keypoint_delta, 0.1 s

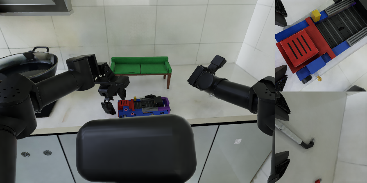R 458 504 768, 76 54 36, 43 1 -90, 67. L -88 546 672, 32 94 11, -42 25 -87, 79. Camera 562, 0 55 83, 100 0 0

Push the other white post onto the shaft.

R515514506497500504501501496 L500500500498501496501499504
